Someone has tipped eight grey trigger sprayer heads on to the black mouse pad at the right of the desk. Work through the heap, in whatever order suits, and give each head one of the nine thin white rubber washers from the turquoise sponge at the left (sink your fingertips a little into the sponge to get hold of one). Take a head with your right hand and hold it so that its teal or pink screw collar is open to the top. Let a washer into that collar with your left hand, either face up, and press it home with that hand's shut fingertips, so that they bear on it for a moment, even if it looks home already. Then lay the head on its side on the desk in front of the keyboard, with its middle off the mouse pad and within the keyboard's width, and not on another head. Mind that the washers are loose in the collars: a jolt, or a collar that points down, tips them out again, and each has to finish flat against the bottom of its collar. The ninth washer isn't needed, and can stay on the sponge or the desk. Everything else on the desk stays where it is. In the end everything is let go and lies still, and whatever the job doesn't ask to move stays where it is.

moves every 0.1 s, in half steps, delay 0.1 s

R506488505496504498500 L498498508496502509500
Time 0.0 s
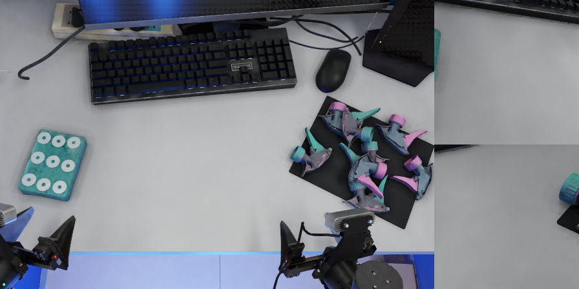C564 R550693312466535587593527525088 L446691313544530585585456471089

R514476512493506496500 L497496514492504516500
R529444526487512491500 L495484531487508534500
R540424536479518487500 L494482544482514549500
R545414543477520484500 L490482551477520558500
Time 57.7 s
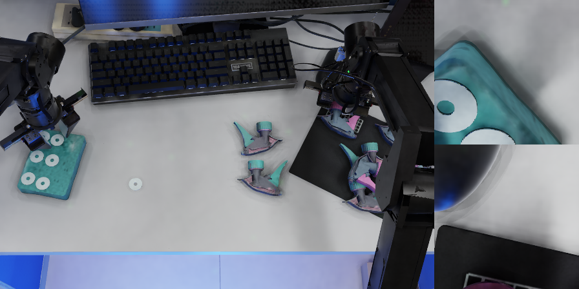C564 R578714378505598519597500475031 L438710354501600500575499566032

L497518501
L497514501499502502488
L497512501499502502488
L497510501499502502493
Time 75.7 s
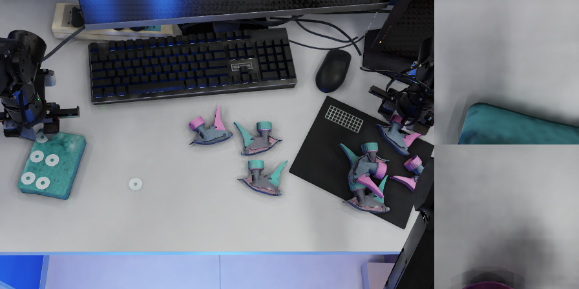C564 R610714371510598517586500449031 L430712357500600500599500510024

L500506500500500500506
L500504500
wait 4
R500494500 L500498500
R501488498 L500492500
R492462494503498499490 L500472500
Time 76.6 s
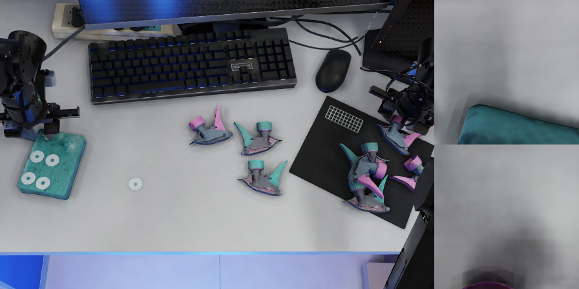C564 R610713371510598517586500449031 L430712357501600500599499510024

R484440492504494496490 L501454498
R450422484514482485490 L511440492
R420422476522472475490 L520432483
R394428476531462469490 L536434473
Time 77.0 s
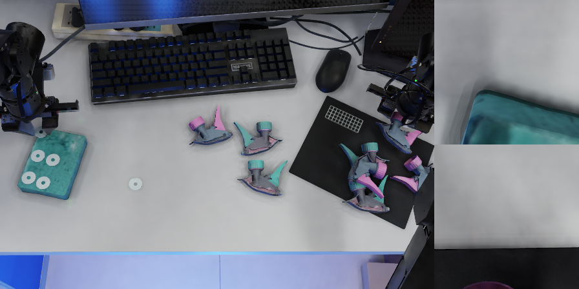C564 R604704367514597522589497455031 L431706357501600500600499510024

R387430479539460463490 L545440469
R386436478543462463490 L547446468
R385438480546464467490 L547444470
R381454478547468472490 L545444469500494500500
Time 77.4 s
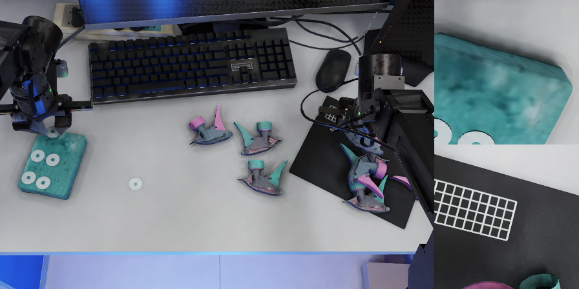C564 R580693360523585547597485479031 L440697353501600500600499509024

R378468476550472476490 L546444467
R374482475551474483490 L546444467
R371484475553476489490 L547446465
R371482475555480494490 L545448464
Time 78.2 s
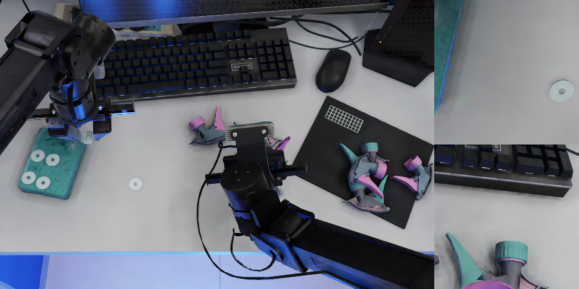C564 R524692345505537593597474505031 L461683341501600500600499510024

R370484466543490522490 L553478462
R370484466538492526490 L556482461
R368482465537492530490 L555482463
R378482466529492530490 L549482464
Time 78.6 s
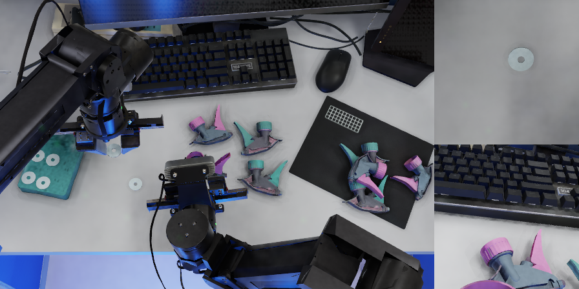C564 R500693339494517598598483509031 L471681336501600500600499510024

R390486465525492530490 L544486466500494500500
R429486477517496524490 L528490476
R460488486510498516490 L514490485
R487488495504502509490 L504490493
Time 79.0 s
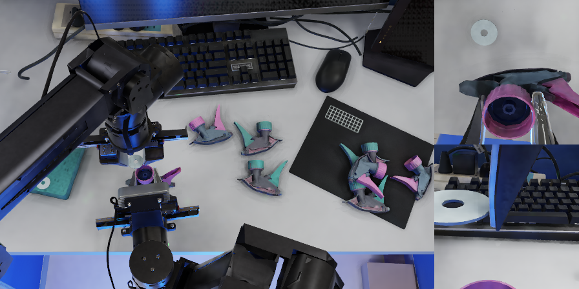C564 R481692333486503599599496514031 L480680331501600500599499511024

R496492498 L499492493
R499494497 L496492494
R500494500 L496492494
R500496500 L496490494
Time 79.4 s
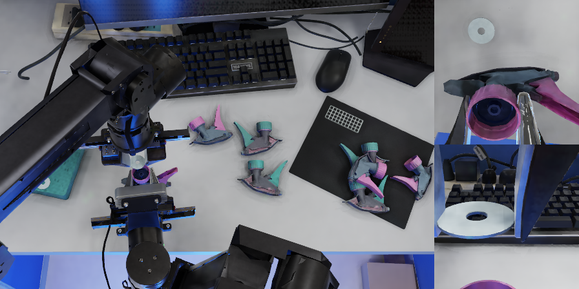C564 R480692333487502599599498513031 L480680331501600500599499512024

R499496497 L496492494
R501496498 L497492496
L498492499
L498494499
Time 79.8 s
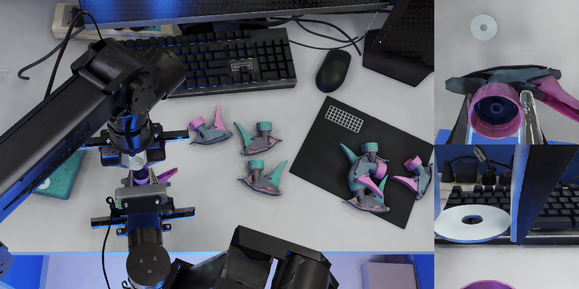C564 R480691333487501599599498513031 L480680330500600500599500512024

L498496499
hold
hold
hold
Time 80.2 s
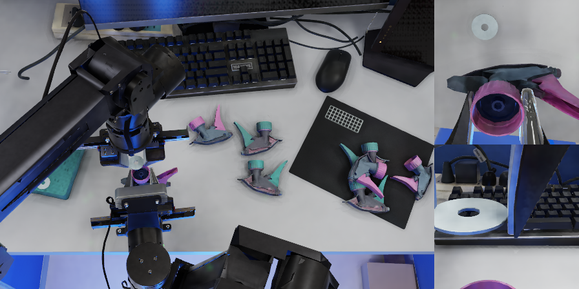C564 R480691333487501599599499513031 L480679330500600500599500512024

L503506499
L503512499
L506526501
L509534504
L506534505
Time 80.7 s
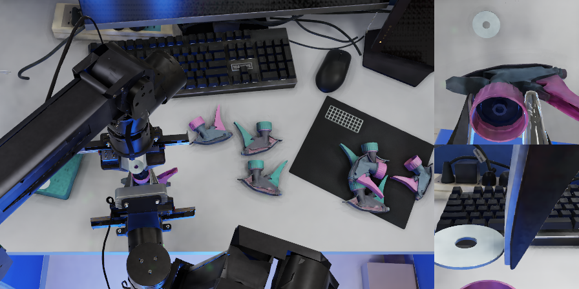C564 R480691333487501599599499513031 L480682329499600499599501512024

L506530505
L504518504
L503508504
hold
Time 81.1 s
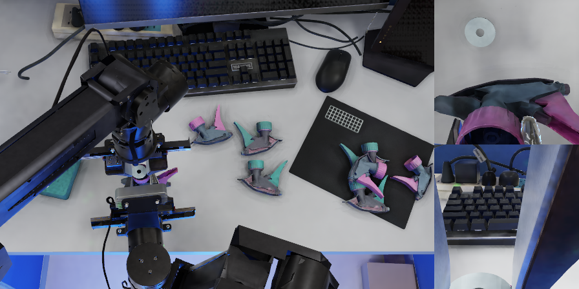C564 R480691333487501599599499513031 L480687329500600499599500512024

hold
hold
hold
L502500501500500500514
L502500501500500500506
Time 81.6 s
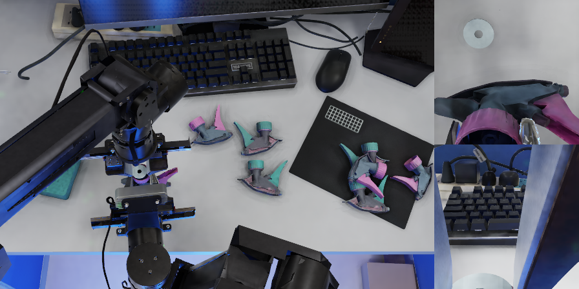C564 R480691333487501599599499513031 L480687330500600499599500512027

hold
hold
hold
hold
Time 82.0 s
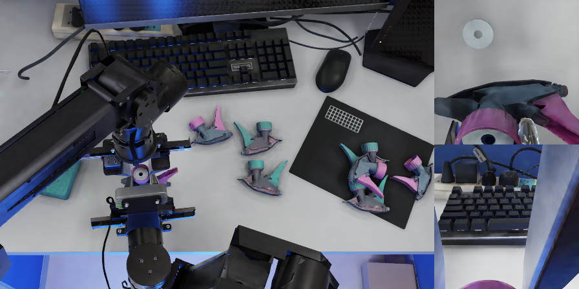C564 R480691333487501599599499513031 L481687330500600500599500512031

hold
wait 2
L500502500500500500479
L498502499500500500479
L498502499500500500490
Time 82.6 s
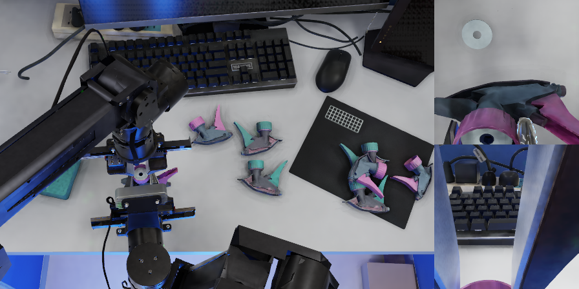C564 R480691333487501599599499513031 L481687330500600500599500512016

L498504499
L500510500
L500514500
L499516502502500501490
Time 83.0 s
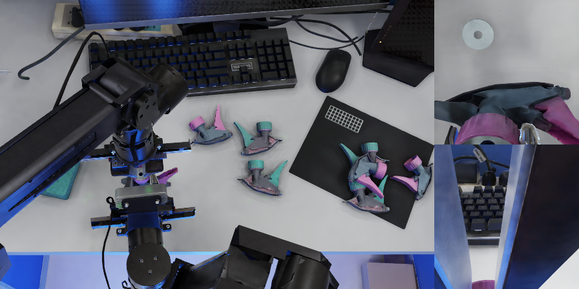C564 R480691333487501599599499513031 L480689329500600499599500512010

L501518503503500499490
L501514503
R499496502 L499512502
R499494502 L499510502
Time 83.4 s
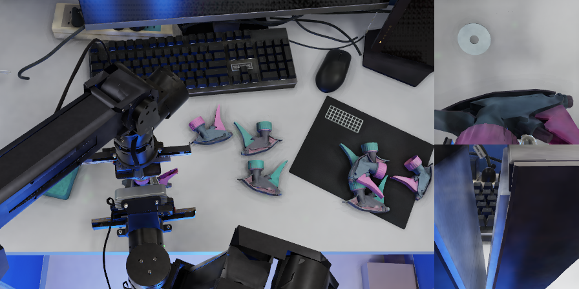C564 R480692332487502599599497513031 L481691329500600500599500512000

R497492501 L499508502
R497492501 L497504501
R497492501 L497500501
R497494501 L497482501
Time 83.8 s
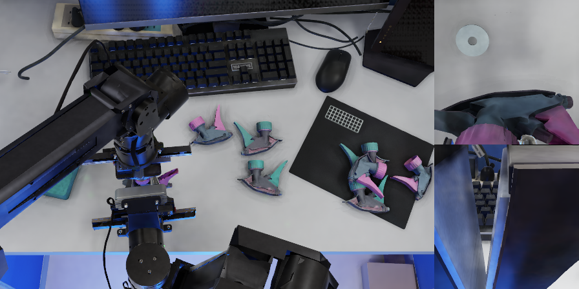C564 R480692333488502599599497512031 L481691330501600501599499512000

R497496501 L496464500
L496448498
R501512498499498493490 L496438496
R501512498499500493490 L495454493
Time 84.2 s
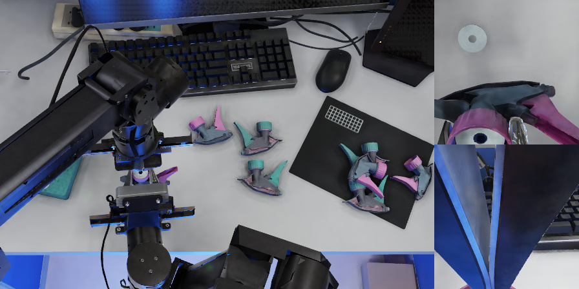C564 R480690333488500599599501512031 L481683331502600502599498512000

R501508498 L495474493
R500506500 L496492494
R500506500 L497500496
R500506500
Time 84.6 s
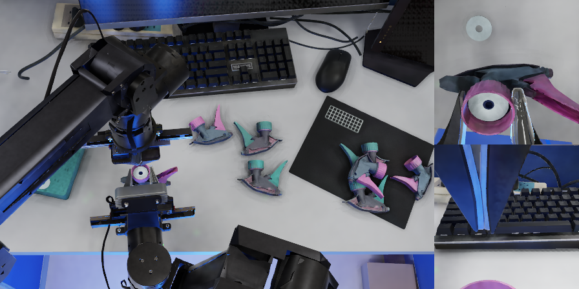C564 R480691333488500599599499512031 L481678330501600501599499512000

hold
hold
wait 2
R506500501496496498490 L482506504497494501532
R512502504494494495490 L466512510497490501532
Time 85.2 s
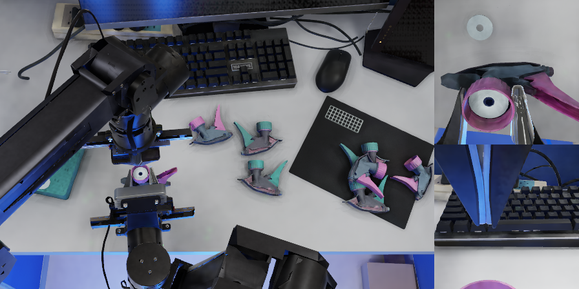C564 R480691333487501599599498513031 L481678330500600501599500512005

R521504511487490487490 L429522525500478500522
R530508515480486481490 L403524536504468497505
R538514517469482478490 L387532546504462496500
R545518518461480476490 L386540548504460497500
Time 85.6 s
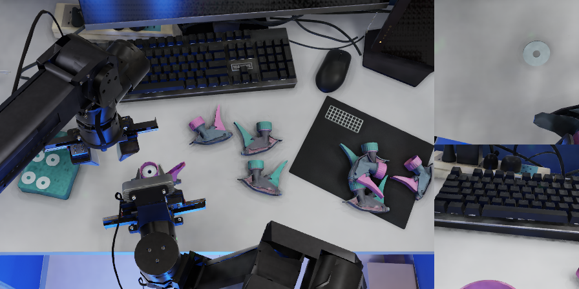C564 R485692334481512597597489520031 L465684334498600498596502528032

R548524515452480476490 L392548546504462497500
R549530514446484477490 L397552544504462497500
R548534511437488482490 L419542536504470497500
R549536509433492486490 L444534528504478497500
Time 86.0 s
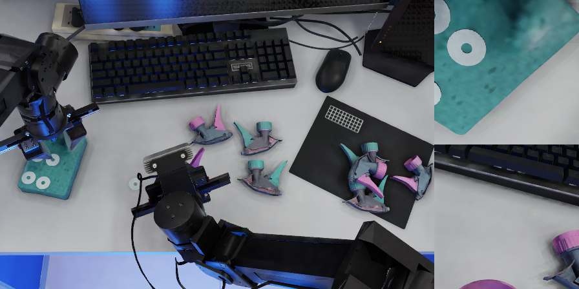C564 R494694339475543587592484535031 L443694342499600498585502552032

R547540504429498489490 L475520514504488497500
R547544501427502490490 L492508507504496497500
R538548497429504489490 L500500504
R532556489433504486490
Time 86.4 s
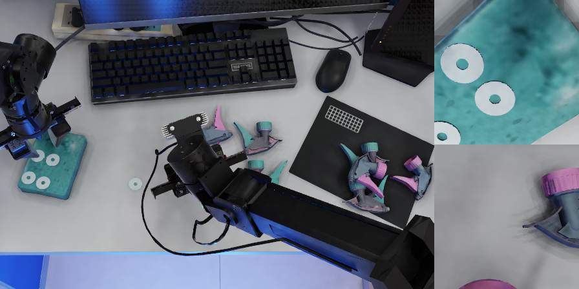C564 R502700342478577560591495540031 L437697344499600499581501558032

R522558487441504484490
R514556485450502484490
R510546485461502485490
R509536487466502487490
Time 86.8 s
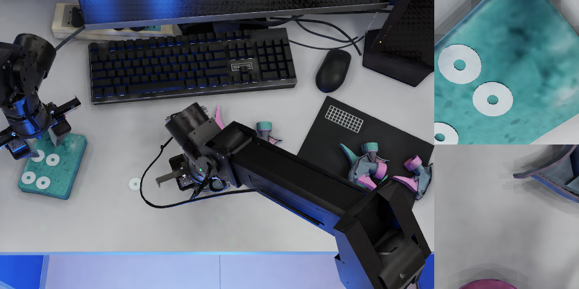C564 R505710341487594530592499540031 L438697344500600500581500558032

R509524491478502491490
R509516491485502495490
R508508493491502496514
R508506493493502496514
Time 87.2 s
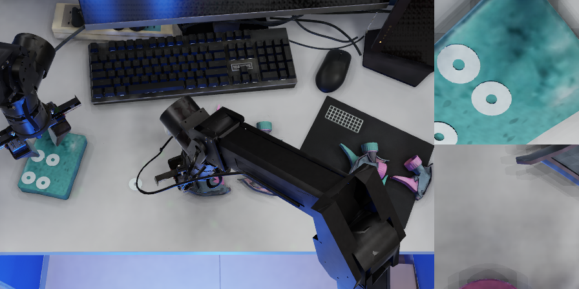C564 R505714341492598519592500539032 L438697345500600500581500558032

R507504495495502497510
R504498496
R504482496
R505468494
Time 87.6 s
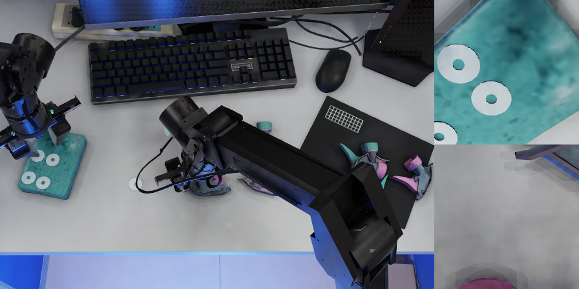C564 R505714340493598517592499539043 L438697345500600500581500558032

R505444494
R505424494
R504426493
R505438489
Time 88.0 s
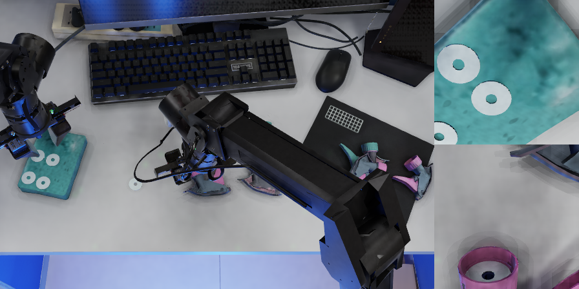C564 R505702340493598518592500539043 L438697345500600500581500558032

R505462489
R506478492
R504490496
R502494496
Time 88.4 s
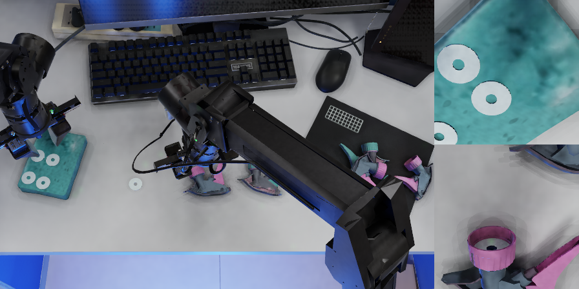C564 R506698340494598517592499539043 L438697345500600500581500558032

R501494498
R501494498
R502494496
R501496498
hold
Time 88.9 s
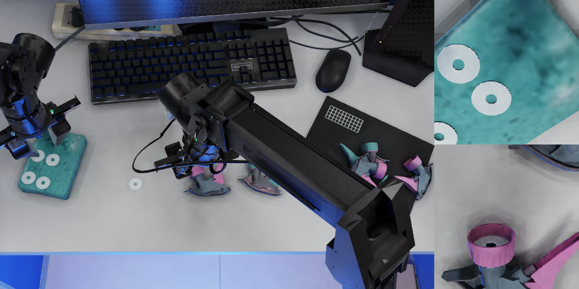C564 R506697339494598517592500539043 L438697345500600500581500558032

hold
hold
R519498498499514502500
R538496499497528505500
R581492498496558509500
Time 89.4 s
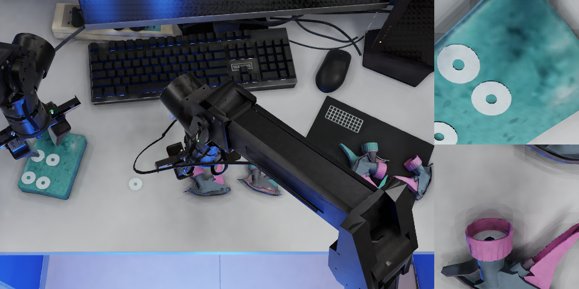C564 R507697339494598516594501534043 L438697345500600500581500558032

R614490501494584513500
R634486500495600515500
R637488500495606518500
R638490498495608518500
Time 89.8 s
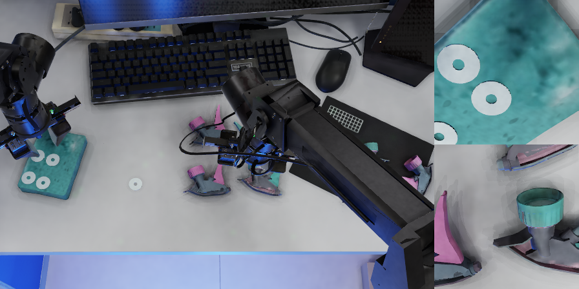C564 R530694338495599516598508481043 L438697345500600500581500558032

R637490500495608518500
R638490498497608519500
R638490493497608519500
R638490493496608521500
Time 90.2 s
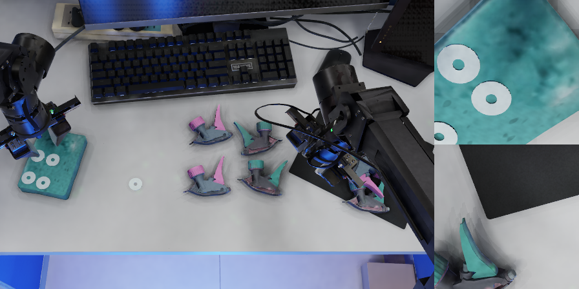C564 R558691338496598519560517422043 L438697345500600500581500558032

R638492493496606521500
R629494493497600519500
R619492495500594518500
R584494498500566513500
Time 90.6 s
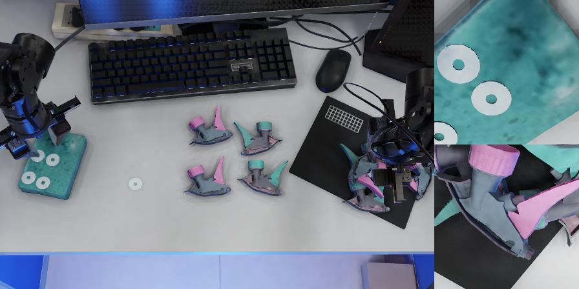C564 R584688338497598521494521402043 L438697345500600500581500558032

R553500497498542508500
R519504498497518505500
R505506498498506504500
R503506499
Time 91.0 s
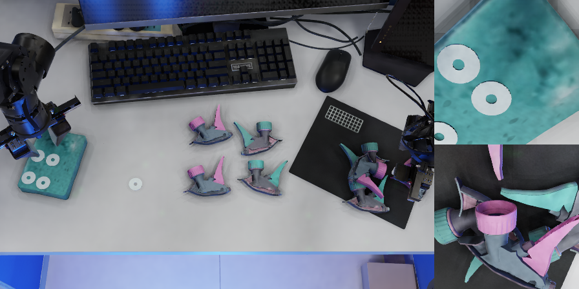C564 R593687338498598522469520407043 L438697345500600500581500558032

R503506499
R503506499
R503506499
R503504499
hold
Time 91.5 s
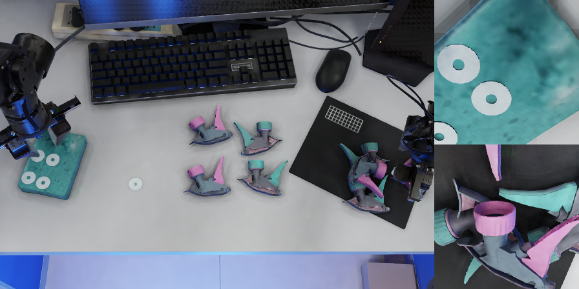C564 R593687338497598521469519407043 L438697345500600500581500558032

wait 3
R501512503497500501500 L500510500
R501524507495500502500 L500518500
R502548514490498502500 L498536504
R501568521487496503500 L497552505
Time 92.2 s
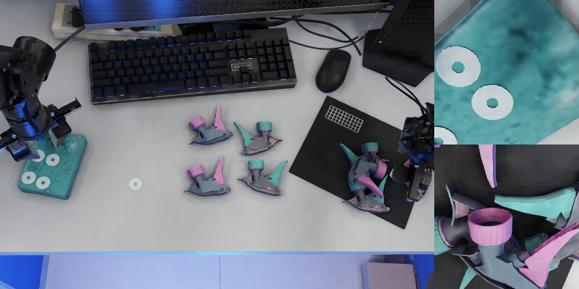C564 R594691338496598518468516407043 L438699344500600500581500558032

R501576521490496502500 L497556505
R498574517493498501500 L499554506
R500558513 L501540507
R499548511 L500532504
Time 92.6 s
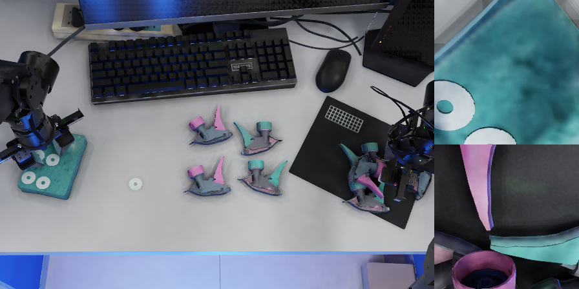C564 R594705341494599511469508405043 L437709345500600500581500558032

R499528506 L501520503
R500518504 L499514502
R501506503501500498474 L499512502498500499488
R500504500498500499474 L499510502498500499488
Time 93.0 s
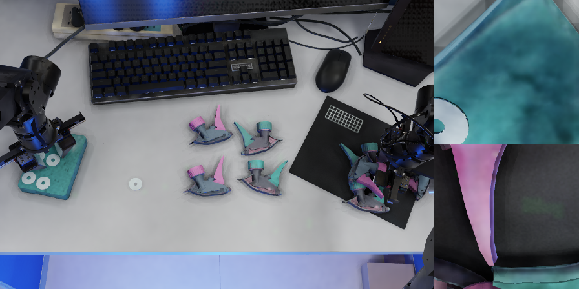C564 R594710342494599511470509405038 L437711345500600501581499558029

R499502497498500499485 L499508502499500502493
R499502497498500499487 L500508500499500502495
R499502497498500499487 L499508502499500502495
R499502497498500499487 L497506501499498502495
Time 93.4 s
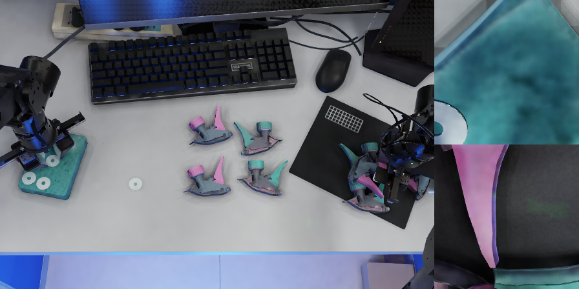C564 R594710342494599511470509405031 L437712345501600500581499558024

L497504501499500502505
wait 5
R501494498 L499496502
R501488498 L499490502
R495464497504494497490 L500472500
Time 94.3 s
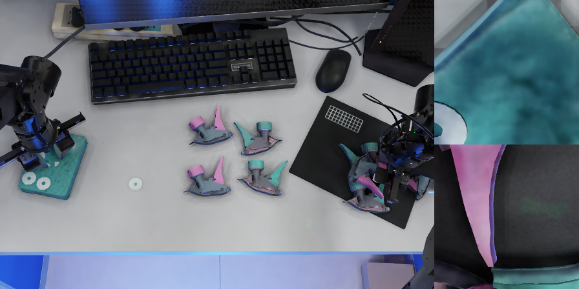C564 R593710342494599510470508405031 L437712345500600500581500558024

R488440501508488493490 L500454500
R454424502521462477490 L513440493501504498500
R425424498528438463490 L525430486499508497500
R395430499539416450490 L539432480497512496500
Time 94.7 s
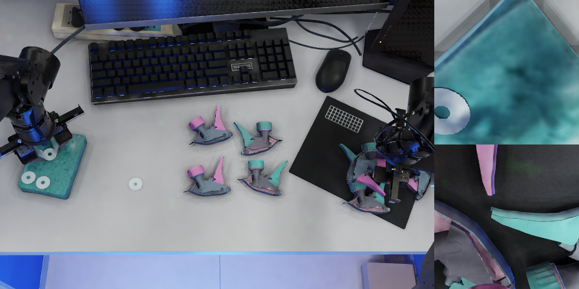C564 R587700340502599516486516402031 L437705346498600501582501557024

R387434501545408442490 L547440474497516496500
R378444506548410439490 L550442472497518496500
R377452508553416439490 L552442472500518496500
R373470508556426443490 L549442473500518496500
